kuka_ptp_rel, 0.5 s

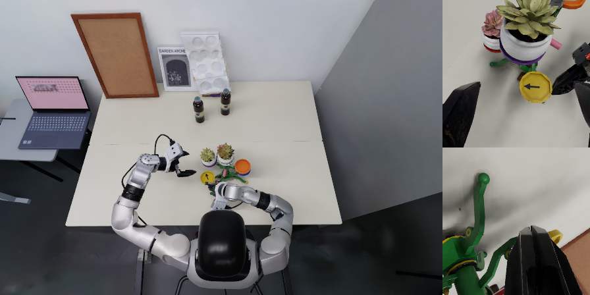R joints -59 -29 53 -18 -47 -10 68, 264 63 97, 34 51 -79, -4 85 53, 1. L joints -81 84 -57 5 -71 37 -60, 321 139 220, 27 -80 -53, -91 -40 14, 81. Camera -9 14 1030, 44 1 -90, 3 -100 1

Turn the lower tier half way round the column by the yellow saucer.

R: PTP_REL {A1 2.90, A2 8.66, A3 5.01, A4 5.36, A5 -19.29, A6 12.01, A7 -5.12}
R: GRIP(1.5)
L: GRIP(81.9)
